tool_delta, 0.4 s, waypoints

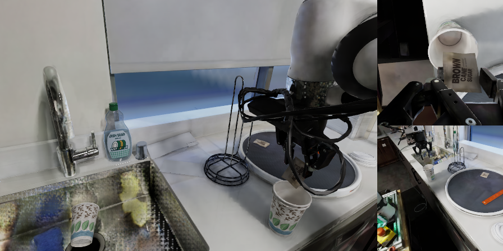R 267 278 400, 17 98 6, -37 1 93, 47. Camera 477, 2 42 91, 100 -5 0

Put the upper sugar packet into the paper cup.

R505496536500500500460
